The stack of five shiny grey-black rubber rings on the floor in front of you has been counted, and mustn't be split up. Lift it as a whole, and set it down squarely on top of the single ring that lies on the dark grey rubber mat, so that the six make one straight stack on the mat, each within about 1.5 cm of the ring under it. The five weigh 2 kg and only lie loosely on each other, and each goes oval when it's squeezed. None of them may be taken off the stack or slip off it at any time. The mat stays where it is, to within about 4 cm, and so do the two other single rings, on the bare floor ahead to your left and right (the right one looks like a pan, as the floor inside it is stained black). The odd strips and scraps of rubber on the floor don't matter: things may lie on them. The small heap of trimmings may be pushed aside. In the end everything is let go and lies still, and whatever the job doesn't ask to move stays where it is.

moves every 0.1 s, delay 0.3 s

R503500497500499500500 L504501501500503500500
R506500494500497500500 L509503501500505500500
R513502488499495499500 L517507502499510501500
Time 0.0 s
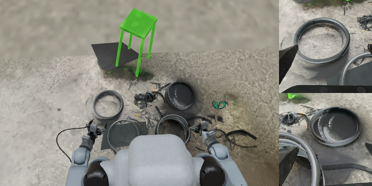C570 R591814320475556579596501529102e615722181 L423807313520555581597502475102e415730171

R519503484499493499500 L525510502499515501500
R522505480498492499500 L530511504499518502500
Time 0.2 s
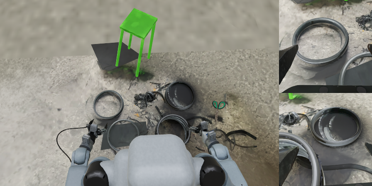C570 R591813319474556579595501530102e616721181 L425807313522555581596502472102e414730171

R523507478498492498500 L533513504499519502500
R515505486499495498500 L521508503499511501500
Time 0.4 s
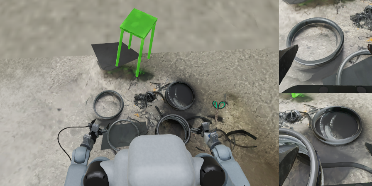C570 R593813317471556577594501535102e618718181 L429808313529555578593502464102e411730174

R514506487499495499500 L520509502499511501500
R513506484499492499500 L529513502499516501500
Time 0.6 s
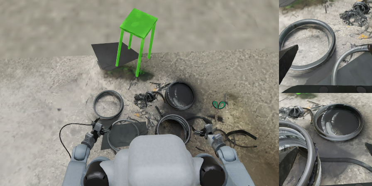C570 R597814313466557575591501540102e620715182 L435810313538556573588503452102e407730178

R514507487499495498500 L520508504500512501500
R512508487499494499500 L520509503499512501500
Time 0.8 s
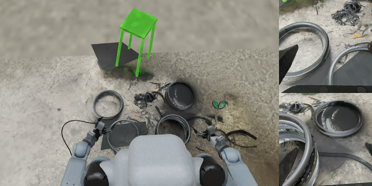C570 R599815310464558573590500544102e621713182 L439812314544557570583504445102e403731182

R510509484499492499500 L528513501499516501500
R512509488498495499500 L520508504500512501500
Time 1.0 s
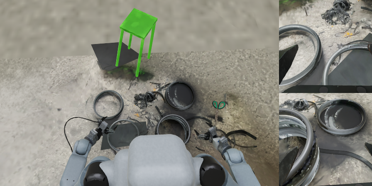C570 R601816307461558571588500548102e623711183 L445814314550558564577504436102e400733186

R509509488498495499500 L521510503499512501500
R509509487499492499500 L528514502499516502500
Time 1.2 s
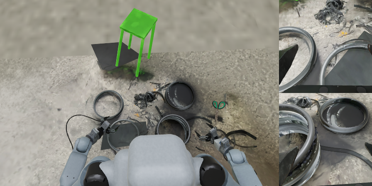C570 R602817305457558569585500553102e624710184 L449816314556558559570504429102e398734190

R508509490499494499500 L521510503500511501500
R507511490499494499500 L521510503499511501500
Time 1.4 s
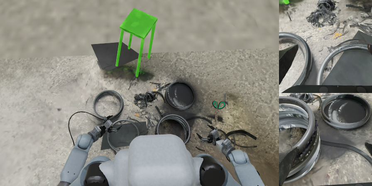C570 R604819302455559567583500556102e625709185 L454818315561559554564504423102e396736195

R504512487499492499500 L528514501498516502500
R506511490499495499500 L522509504500512501500
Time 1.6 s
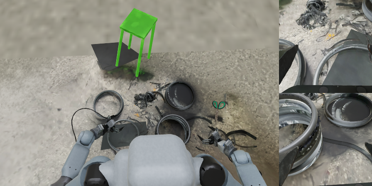C570 R606820300452560564580500560102e626709187 L459820315565560547556505417102e394738200

R504512491499495499500 L521511504500512501500
R501514489499492499500 L528516501499515501500
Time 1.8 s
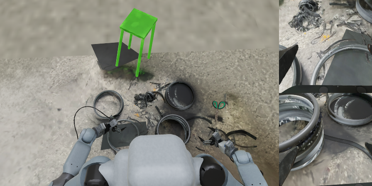C570 R606822298449560561577500564102e627709188 L464823314569561540547504412102e394741205

R502512491499494499500 L524510504499512501500
R502513492499494499500 L523511503499512501500
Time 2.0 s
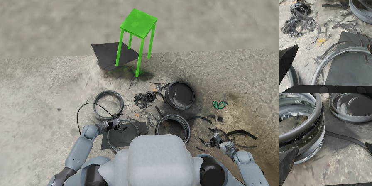C570 R607824296448561559575500566102e628710190 L468824315571562534539504408102e394744211

R500516490499492499500 L527515502499515501500
R501514492499494499500 L524512503500512500500
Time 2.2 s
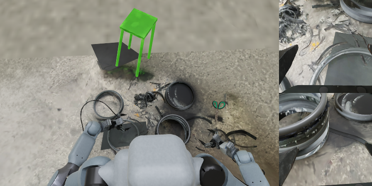C570 R607827294445562556571500570102e629711192 L474827315574562526530504405102e395747217

R500515492499494499500 L523513504499511501500
R497517491499493500500 L527517501499515502500
